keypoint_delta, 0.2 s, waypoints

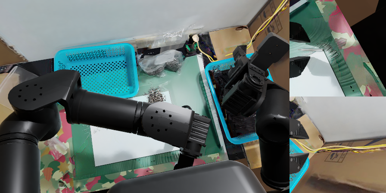R 324 622 309, 38 60 71, 85 7 -52, 31. L 135 745 59, 16 98 10, -94 12 31, 31. Camera 773, 0 97 26, 100 0 0

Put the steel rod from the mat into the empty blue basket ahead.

R501498501498498503505499498 L501507499495501501503500497
